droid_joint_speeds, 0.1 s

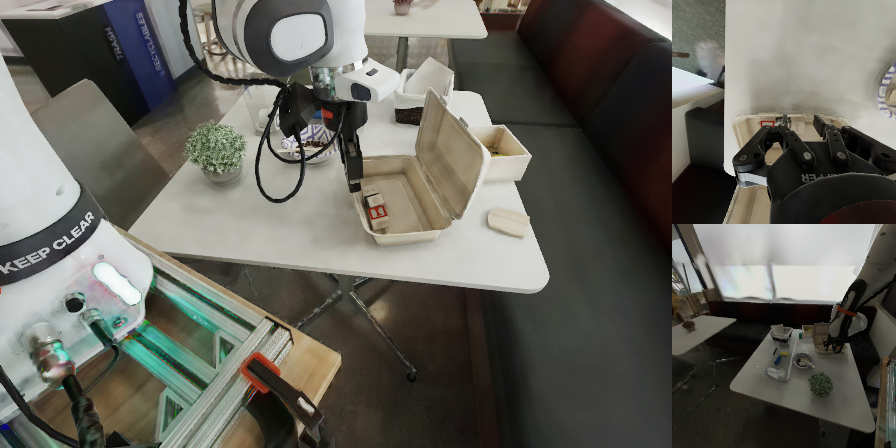R joints 5 22 -19 -151 16 175 22, 403 -157 67, 3 -11 -99, 78 62 -4, 50. Camera -40 -398 442, 60 38 -70, 51 -86 -2

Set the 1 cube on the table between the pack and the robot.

[-0.50, 0.09, 0.23, 0.11, -0.01, 0.24, -0.31, 0.51]
